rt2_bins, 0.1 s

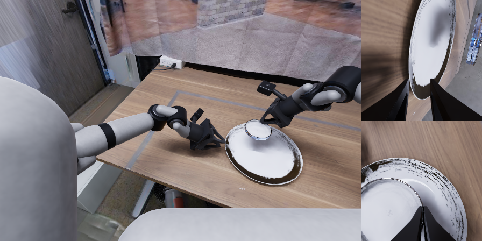R 498 -225 98, 30 38 -87, 78 -63 -1, 3. L 440 -73 48, 0 -86 -51, -1 -51 86, 24. Base. Camera 64 60 544, 70 0 -72, 0 -100 0

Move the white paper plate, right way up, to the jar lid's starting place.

0 125 115 128 124 128 120 255 125 129 122 132 129 128 189 128 128 128
